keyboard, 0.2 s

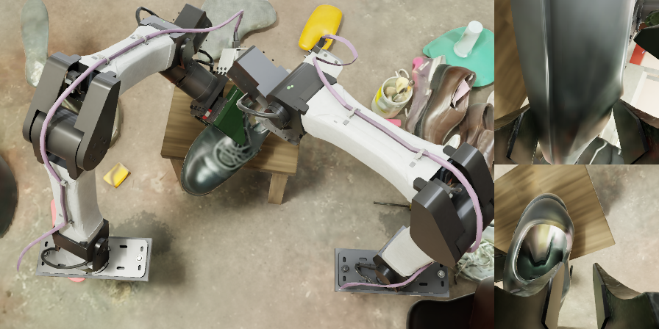R 66 873 356, 16 89 43, 83 11 -55, 32. L -28 917 353, 73 57 -37, 39 -80 -46, 75. Camera 1292, 0 95 30, 100 0 0

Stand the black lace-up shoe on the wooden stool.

R> a1 f6 w2 x1 L> x25
